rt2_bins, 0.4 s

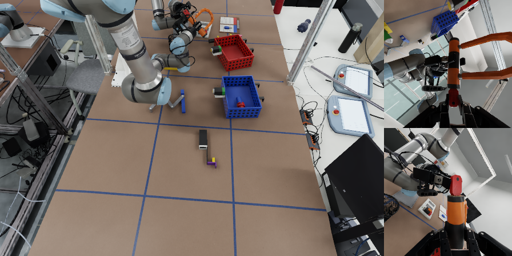R 380 191 239, 32 94 -14, 64 -10 77, 35. L 303 221 300, 36 -88 31, 72 47 50, 25. Camera 416 -1124 1014, -3 58 -82, 100 6 1

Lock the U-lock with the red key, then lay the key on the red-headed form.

0 128 128 128 128 128 128 255 126 126 127 89 152 165 254
